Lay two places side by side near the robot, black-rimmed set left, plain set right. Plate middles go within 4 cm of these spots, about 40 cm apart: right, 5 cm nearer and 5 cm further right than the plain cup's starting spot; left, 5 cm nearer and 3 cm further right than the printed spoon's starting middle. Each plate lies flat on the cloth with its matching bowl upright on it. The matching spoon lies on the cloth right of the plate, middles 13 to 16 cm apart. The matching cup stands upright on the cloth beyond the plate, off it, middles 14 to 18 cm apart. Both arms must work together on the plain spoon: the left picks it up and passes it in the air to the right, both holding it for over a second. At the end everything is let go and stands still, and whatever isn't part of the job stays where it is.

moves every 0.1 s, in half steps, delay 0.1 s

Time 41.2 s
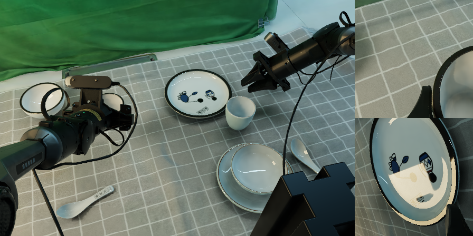C550 R548647399429570507570571493025 L464635368509564577599498489073

L448560461499490502490
L473560478
L485566486499498502490
L495564488
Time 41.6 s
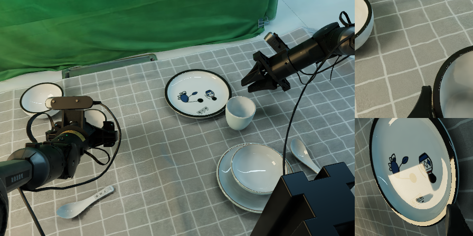C550 R548647399429570507570571493025 L453641362503562578600499498073

L497558489
L496542491
L498530491
L498524491
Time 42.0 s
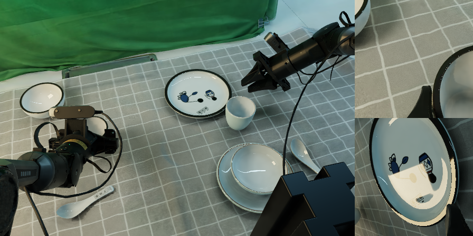C550 R548647399429570507570571493025 L453647361503562579600499498073

L497524489494500500490
L497524489494500500490
L499524489494500500490
L499520489
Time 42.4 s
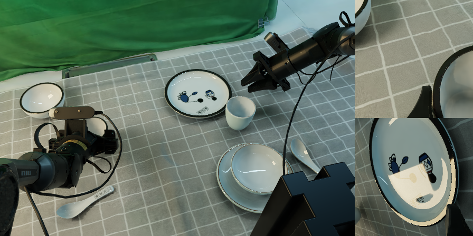C550 R548647399429570507570571493025 L453648361502562579600499498073

L500512494
L501506498
hold
hold
